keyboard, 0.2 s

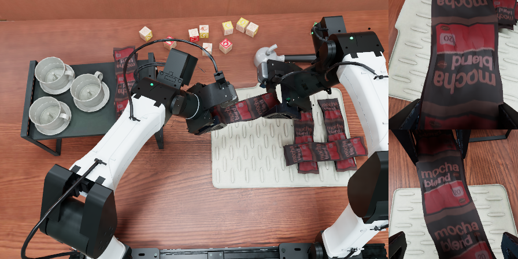R 154 690 332, -64 77 -1, 1 3 100, 77. L 36 726 312, 63 77 12, 24 -5 -97, 57. Camera 895, -3 94 35, 100 3 0

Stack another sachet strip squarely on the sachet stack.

R> d21 r18 s4 i1 e6 L> a8 r9 w1 q6 x41
